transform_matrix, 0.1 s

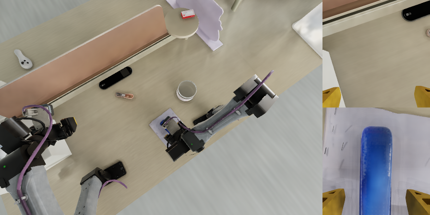R 42 -88 30, 45 12 -88, 32 -95 3, 61. L 268 307 211, 56 -16 -81, -25 -97 1, 73. Camera 2 3 800, 22 -12 -97, -47 -88 1
right matrix: 0.835 0.316 0.450 0.042 0.293 -0.948 0.122 -0.088 0.465 0.030 -0.885 0.030; gripper: 0.061
left matrix: 0.786 -0.255 0.564 0.268 -0.200 -0.967 -0.159 0.307 0.585 0.012 -0.811 0.211; gripper: 0.073

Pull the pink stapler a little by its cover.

right matrix: 0.830 0.326 0.452 0.043 0.290 -0.945 0.150 -0.085 0.477 0.007 -0.879 0.079; gripper: 0.062
left matrix: 0.684 -0.436 0.585 0.273 -0.328 -0.900 -0.287 0.282 0.652 0.004 -0.758 0.199; gripper: 0.071
